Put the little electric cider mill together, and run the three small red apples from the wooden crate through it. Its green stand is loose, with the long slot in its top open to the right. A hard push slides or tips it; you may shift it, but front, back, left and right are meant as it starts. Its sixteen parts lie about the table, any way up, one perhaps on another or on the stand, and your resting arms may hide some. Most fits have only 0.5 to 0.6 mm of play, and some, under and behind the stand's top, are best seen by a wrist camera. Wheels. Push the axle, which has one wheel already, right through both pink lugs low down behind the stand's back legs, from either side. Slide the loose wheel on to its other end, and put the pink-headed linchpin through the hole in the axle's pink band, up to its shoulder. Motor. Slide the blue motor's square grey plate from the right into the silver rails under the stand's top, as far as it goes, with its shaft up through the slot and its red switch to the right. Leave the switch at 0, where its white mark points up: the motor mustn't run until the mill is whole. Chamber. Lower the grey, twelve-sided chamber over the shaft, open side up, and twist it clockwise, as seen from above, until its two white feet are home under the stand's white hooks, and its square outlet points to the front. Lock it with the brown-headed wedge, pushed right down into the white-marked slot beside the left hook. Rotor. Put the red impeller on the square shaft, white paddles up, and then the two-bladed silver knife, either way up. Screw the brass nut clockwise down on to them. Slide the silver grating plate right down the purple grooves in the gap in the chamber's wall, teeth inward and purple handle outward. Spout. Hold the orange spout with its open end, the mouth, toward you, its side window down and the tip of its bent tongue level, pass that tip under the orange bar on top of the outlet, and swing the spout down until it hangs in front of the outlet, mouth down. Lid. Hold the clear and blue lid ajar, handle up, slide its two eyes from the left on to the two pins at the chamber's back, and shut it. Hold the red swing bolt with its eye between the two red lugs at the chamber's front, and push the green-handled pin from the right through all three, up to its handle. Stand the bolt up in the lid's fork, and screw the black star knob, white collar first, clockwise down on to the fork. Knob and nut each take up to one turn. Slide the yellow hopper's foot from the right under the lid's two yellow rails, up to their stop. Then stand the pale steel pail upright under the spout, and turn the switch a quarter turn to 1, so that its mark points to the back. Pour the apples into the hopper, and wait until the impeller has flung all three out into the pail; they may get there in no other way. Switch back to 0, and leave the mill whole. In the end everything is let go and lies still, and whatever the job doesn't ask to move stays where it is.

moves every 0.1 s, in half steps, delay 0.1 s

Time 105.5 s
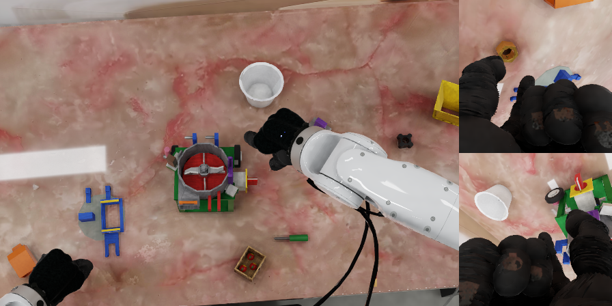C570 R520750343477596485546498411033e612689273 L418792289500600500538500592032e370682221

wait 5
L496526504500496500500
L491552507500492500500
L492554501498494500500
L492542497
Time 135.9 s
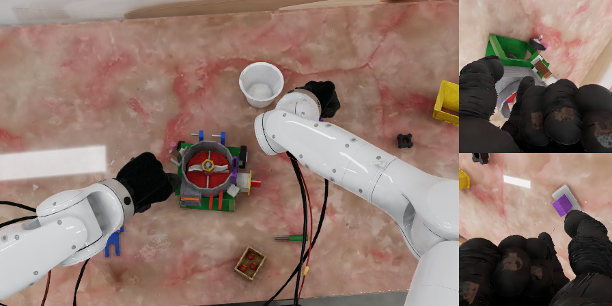C570 R549781375506600494449498414032e579703295 L462757324503600499556499583035e378696248

R506538521499524492500 L367560458496514500505
R503518510500512496500 L365560457496514502506
R498506502 L366560455494512501500
L367560458494512499505
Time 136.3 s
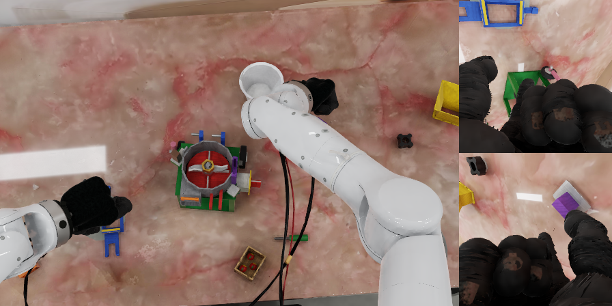C570 R551787379510599492437500423032e565708297 L437767316504600498566499575043e371687231

L367560458496514500500
L366560455496514502505
L366558455494512501500
Re495514493 L373556458494512499505
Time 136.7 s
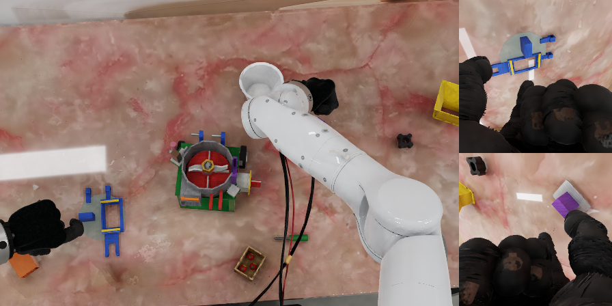C570 R551787379510599492437500423032e565708297 L413778308505600496575499566049e370683226

Re495514493 L381554461496512500500
R497508494 L412542472498508500500
L436530480498506502500
R502496504 L471516489
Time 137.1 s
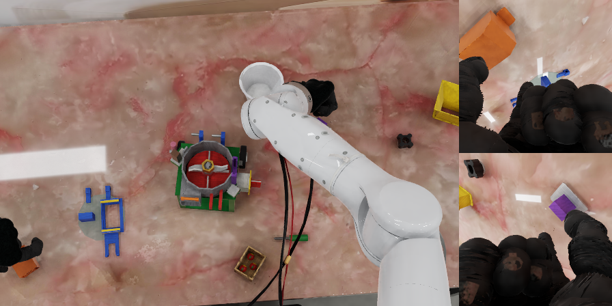C570 R551787378509599491436499423032e565709296 L392786302506600494580499560052e371685227

R502496504 L488508495
L500504498
L500504498
L500504496
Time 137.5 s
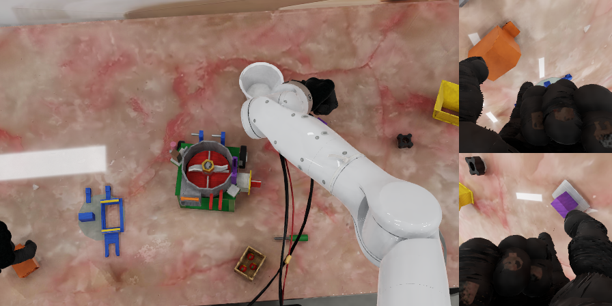C570 R551787379510599492437500423032e565709296 L390787301505600493580500559052e371686228

L500504496
hold
hold
hold
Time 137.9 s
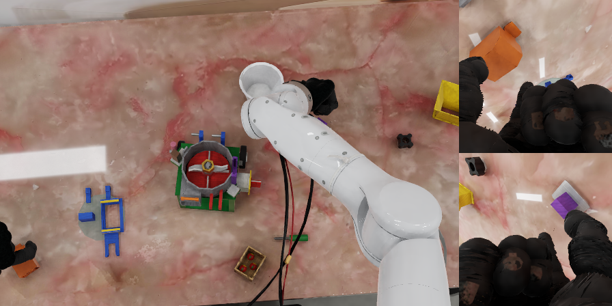C570 R551787379510599492437500423032e565710296 L390787301505600493581500559052e371687228

hold
R507526495498498500500 L500528502
R511554489 L498554504
R511556485498498502500 L498554502
R507542489 L496540502
R502522498500500500488 L498520498500498500494
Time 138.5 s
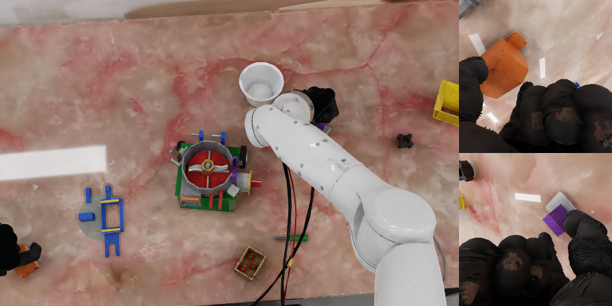C570 R552794377510599491438499422032e563713294 L390795301505600493581500559052e372691232

R498512502500500500488 L503508492500498500494
R492506503500500500492 L505502492500498500494
R496506504 L505502494
R498504504500500500484 L502500496500500500484
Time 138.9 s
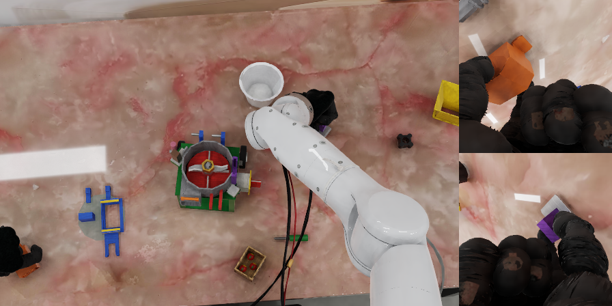C570 R552797377510599491438499422017e561714294 L390798301505600493580500560046e372692232

R498500502500500500486 L498500498500500500485
R498498502502500500494e501508494 L498498500500500500494
R498498502502500500494e501508494 L498498500500500500494
R496504496500500502494 L498500500500500500494
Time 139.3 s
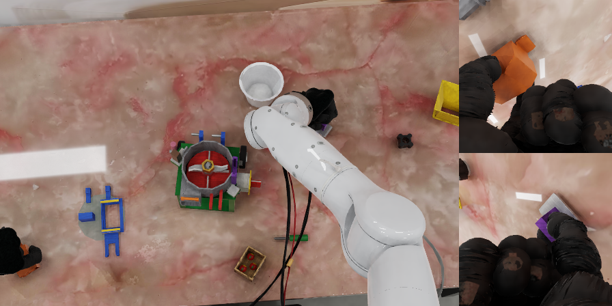C570 R552797378510599491438500422009e560715293 L391798300505600493580500559038e372692232

R500474500 L498472500500500500504
R500446502 L498446500
R505434511 L499438506
R507438513 L501446506
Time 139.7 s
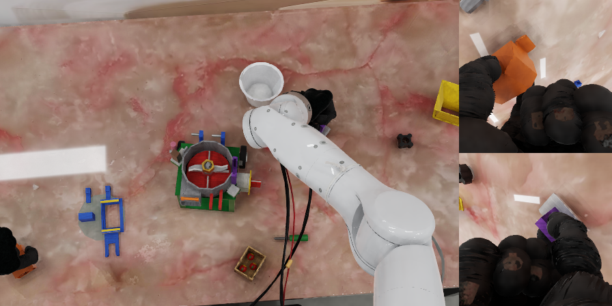C570 R551794376509599489438497422009e563714294 L390793299505600492580500560038e372689230

R507462509 L502468504
R507480509 L500486504
R505492507 L502496504
R505492507 L500498504
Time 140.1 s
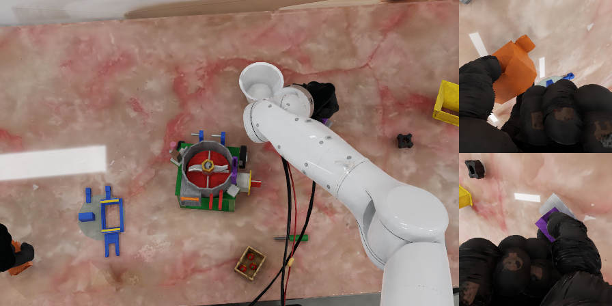C570 R551788377509599490438498421009e567711295 L390787300505600493580500559038e371685227

R505492507
R504496502
hold
hold
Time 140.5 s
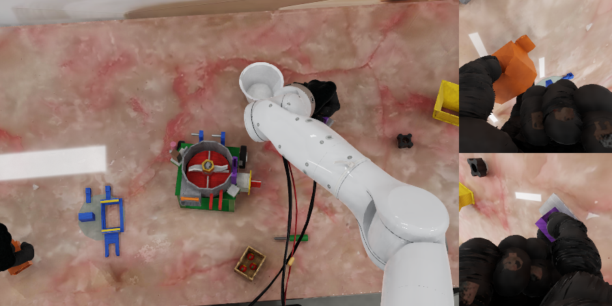C570 R552787378510599491438499421009e568711295 L390787300505600493580500559038e371685227

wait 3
R487480487505496514494
R472460475510492527494
R459430460516486544494
R450414449519482554494
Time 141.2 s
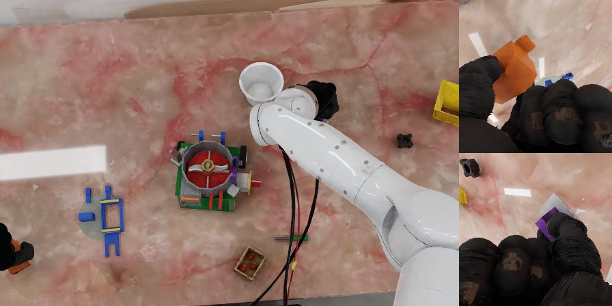C570 R547781374496600496441495419009e578710291 L390787300505600493580500559038e371685227

R449404443523480558494e611524406
R449406441523482558494e588534396
R448426435521482560494
R450438437523482558494
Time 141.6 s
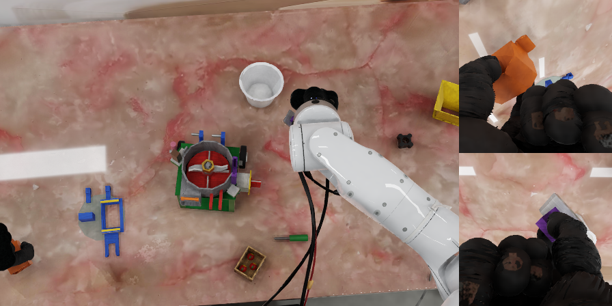C570 R535762364456589508457487411009e597714275 L390787300505600493580500559038e371685227

R452462437521482556494
R450480435521482558494
R450500435519482558494
R450510433519482558494
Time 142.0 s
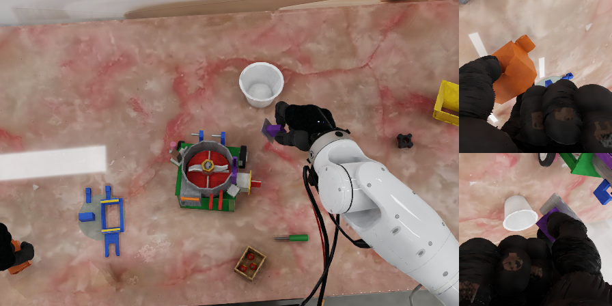C570 R523752353421561512477489403009e605720254 L390787300505600493580500559038e371685227

R448516435517484556494
R448520437515484556494
R458518452510488545494
R473516467507492533494e471530467
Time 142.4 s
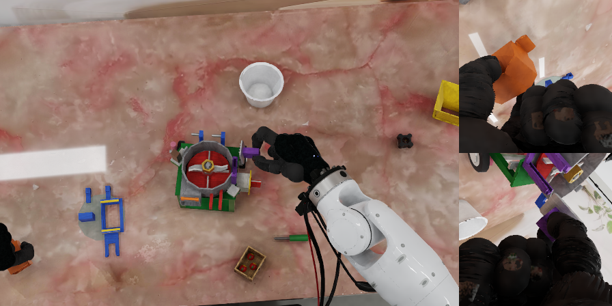C570 R512752342403524506493497400009e604725240 L390787300505600493580500559038e371685227

R485508485505496516494
R496506496
hold
hold
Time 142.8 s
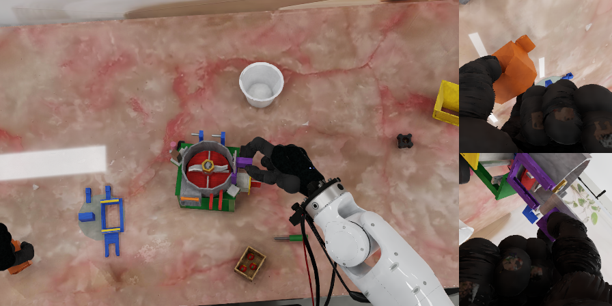C570 R509754338401514504496499400009e601729236 L390787300505600493580500559038e371685227

hold
R498504502
R498508504
R498512504
R498510502
R498510502
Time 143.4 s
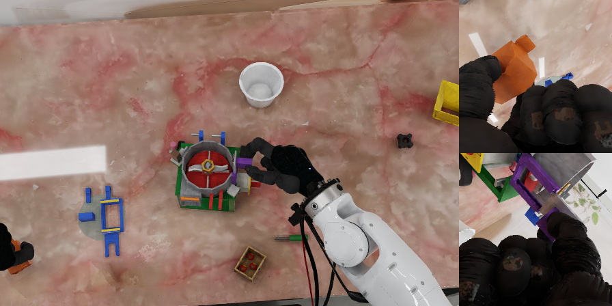C570 R509756339401514504495499400009e600729236 L390787300505600493580500559038e371685227

R498512502
R498514502
R500518500
R500518500
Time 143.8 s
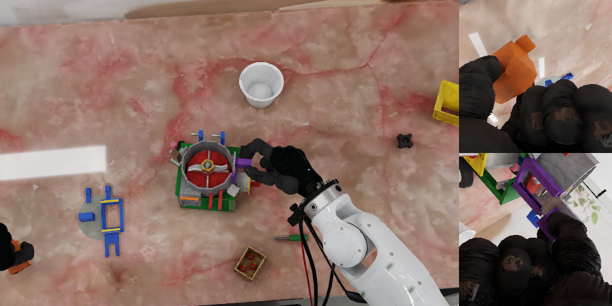C570 R509758339401514504496500400009e599730236 L390787300505600493580500559038e371685227

R500516500
R500514502
R500514502
R498514502
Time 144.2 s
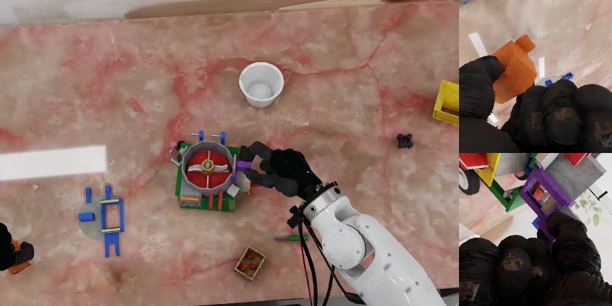C570 R509761339401514504496499400009e598731236 L390787300505600493580500559038e371685227

R498514502
R500514500
R500512500
R500514502
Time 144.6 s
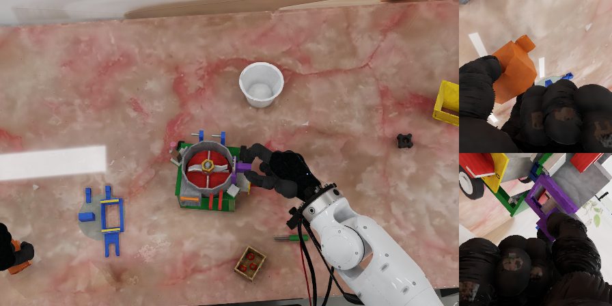C570 R509763339401514504495499400009e597731236 L390787300505600493580500559038e371685227

R498516502
R500514502
R500514502
R500510502
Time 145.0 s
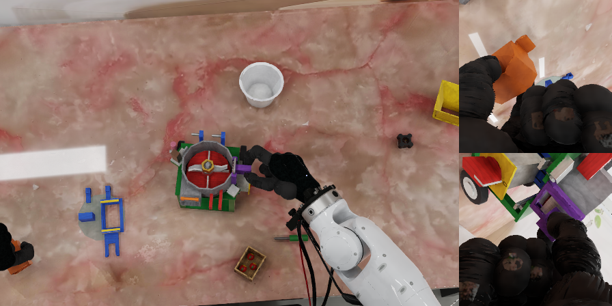C570 R509766339401514504496499400009e596732237 L390787300505600493580500559038e371685227

R500510502
R500508502
R500508500
hold
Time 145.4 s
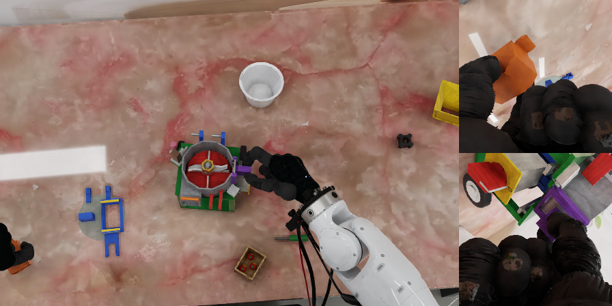C570 R509767339401514504496499400009e596732237 L390787300505600493580500559038e371685227

hold
hold
R500502502500498500514 L532492505498506500500
R500502502500498500505 L563482510496512498500
R502502500500500500510 L605468518496522496500
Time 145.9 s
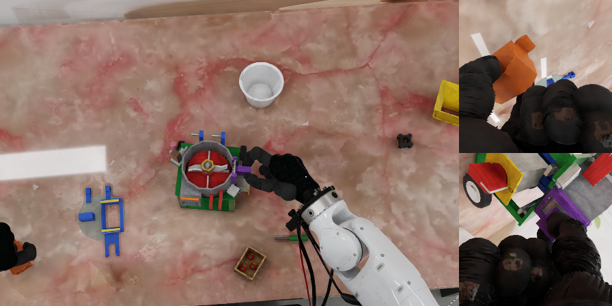C570 R509768339401514504496499400011e596732237 L393786300505600491582501558038e371685228

R502502498500500500506 L625462522496528498500
R506502499500500500508 L640456525496530496500
R510502499500500500506 L640456527494530495500
R526488498 L638456525494530495500
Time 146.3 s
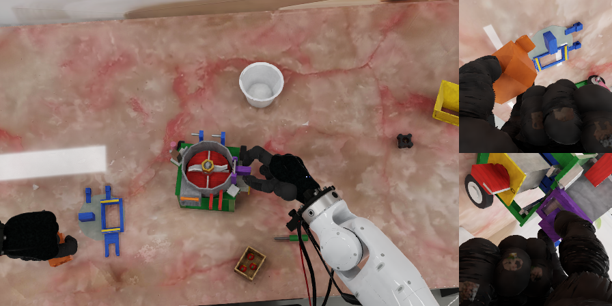C570 R510768339401514504496499400019e596732237 L417779304504599486591502542038e372687233

R540476498 L638456527496528496500
R542472498 L638456525496528496500
R537478495 L638456523494530497500
R522488496 L638456523494530497500
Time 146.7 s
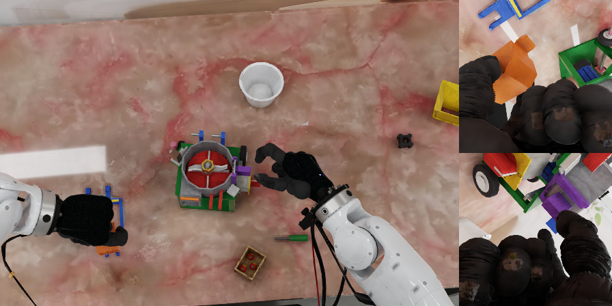C570 R516764339401513505495499400020e600729236 L444772308503598480597502523038e376693245

R508496497 L638456525494530495500
L628460524494526495500
L620464523496524498500
L589472516498518498500
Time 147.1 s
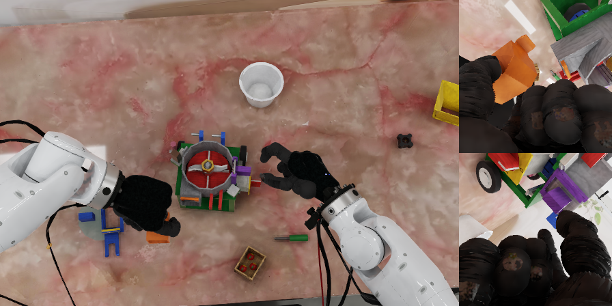C570 R518763339401514504495499400020e602727235 L470764312500597475600501504038e386698263

L561482512498514500500
L526494506498506502500e521480530
L510498503
hold
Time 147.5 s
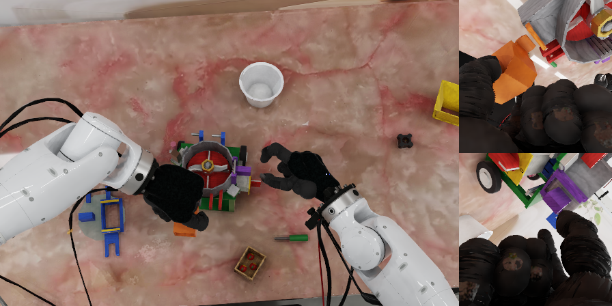C570 R518763339401514504496499400020e602727235 L481760314499596474600500496038e394696273

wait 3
L502500502
L503500506
L503500508
L501500508e503470514
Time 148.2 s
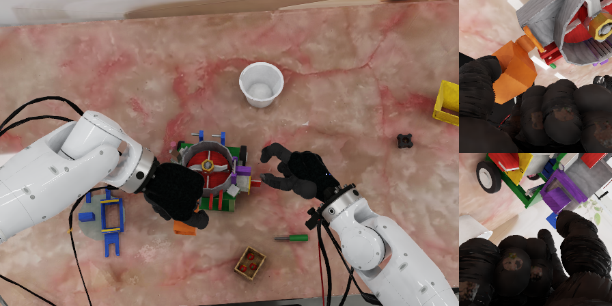C570 R518763338401514504496499400020e602727235 L481760315499596474600500496038e394695274

L501500512e504462518
L497500516
L499500512
L499500508
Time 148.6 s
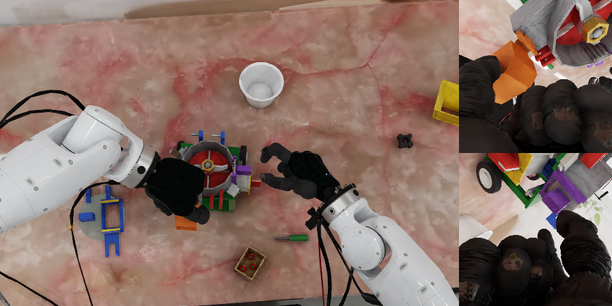C570 R518763338401514504496499400020e602727235 L481760317499596474600500496038e396691277

L499500508e507466513
L499500506e505466512
L496502504
hold
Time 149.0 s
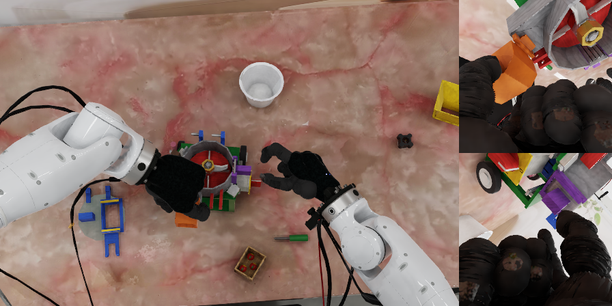C570 R518763338401514504496499400020e602727235 L481760318499596474600500496038e397687278

hold
hold
L500502498514498497500
L501504494526498496500
L499504490532498497500
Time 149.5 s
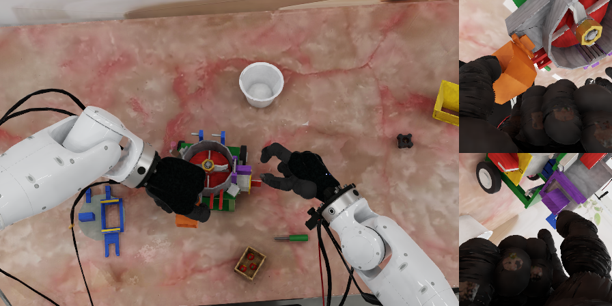C570 R518763338401514504496499400020e602727235 L482761318500598480600500497038e395687277

L499504490532498499500e467488469
L499504490532498499500e469490469
L499506490534500499500
L499506492532500499500
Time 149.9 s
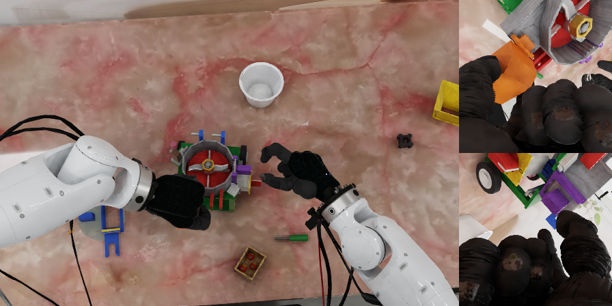C570 R518763338401514504496499400020e602727235 L482762317501600503600499498038e388686271

L499508492530500497500
L499508492532500497500
L499508492532500499500
L499508492530500499500
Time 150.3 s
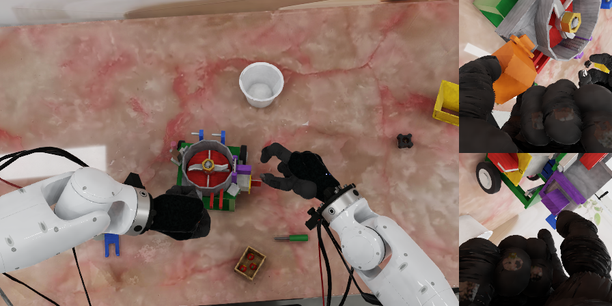C570 R518763338401514504496499400020e602727235 L482763316502596527600498497038e384687265

L499508494530500497500
L499510494530498497500
L499510494530498497500
L501510494530500499500
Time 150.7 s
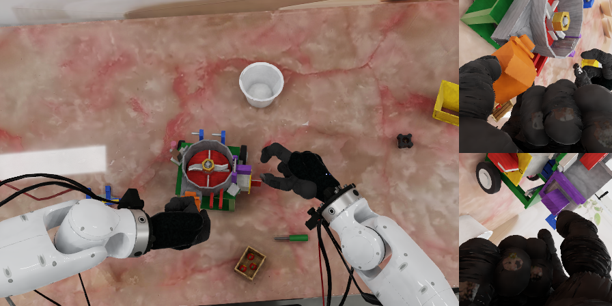C570 R518763338401514504496499400020e602727235 L481765316504588548600498497038e381689260

L500510496532500499500
L500510496532498497500
L498510496530498497500
L498512496530500497500
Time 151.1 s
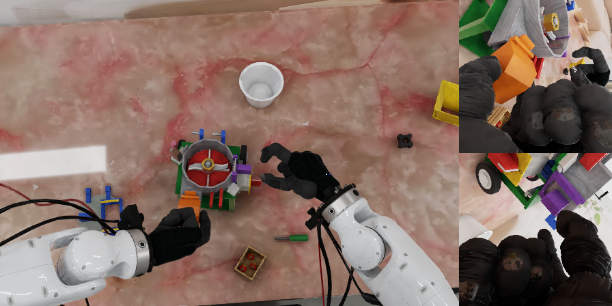C570 R518763338401514504496499400020e602727235 L481767316504574567600497497038e381692257

L500512498530500497500
L500512498528498497500
L500512498530498499500e507532491
L500512500530500499500e509536491
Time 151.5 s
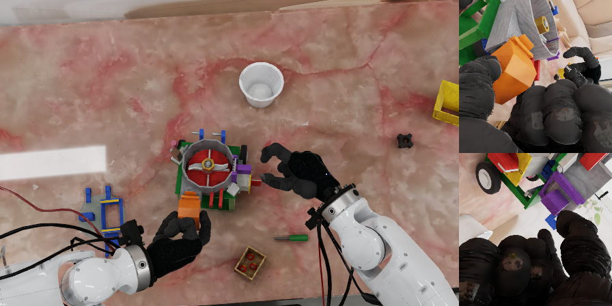C570 R518763338401514504496499400020e602727235 L481768316505556583600497496038e381697256

L500514500530500497500
L500512502528498497500
L500512500528498499500
L500510500516500499500
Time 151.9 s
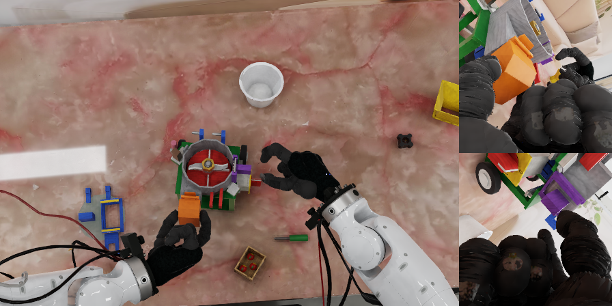C570 R518763338401514504496499400020e602727235 L481770316506536593600496495038e383703255

L500506498
hold
hold
hold
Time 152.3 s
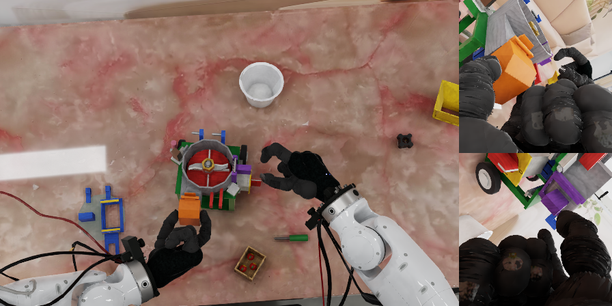C570 R518763338401514504496499400020e602727235 L481771316506532595600496495038e384705255

L500500500500500500514
L500500500500500500507
hold
hold
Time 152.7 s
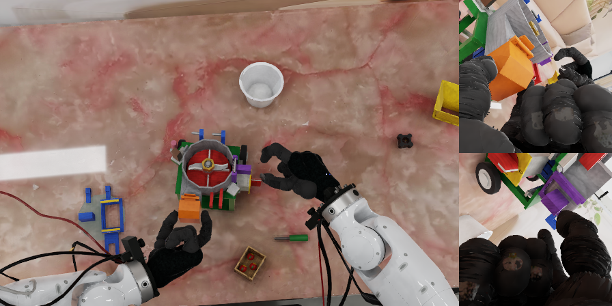C570 R518763338401514504496499400020e602727235 L481771316506532595600496495042e384705255

hold
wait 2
L500496500500500500508
L500494500500500500508
L501486494500500500506
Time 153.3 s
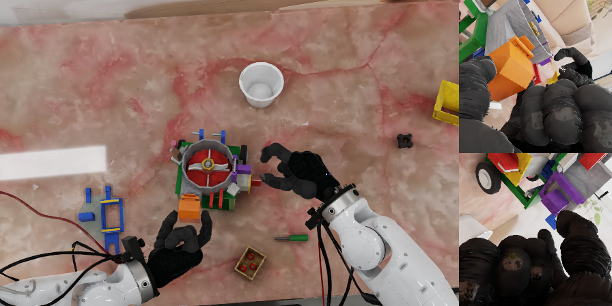C570 R518763338401514504496499400020e602727235 L481771316506532595600496495045e384705255

L499480488
L499470472
L496464459
L481472468490498499500
